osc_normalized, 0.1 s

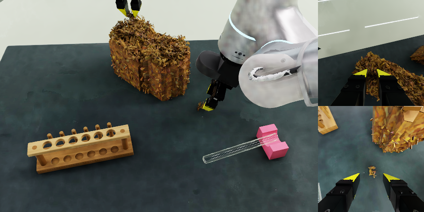R 669 -106 52, 9 31 -95, 96 -28 0, 51. L 861 111 207, 24 -7 -97, -23 -97 1, 17. Camera 90 17 692, 66 2 -75, 0 -100 -3

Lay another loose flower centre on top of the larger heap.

[0.010, 0.013, -0.056, -0.040, 0.012, 0.066, -0.24, 0.001, -0.004, -0.033, -0.005, -0.006, 0.052, 1.00]
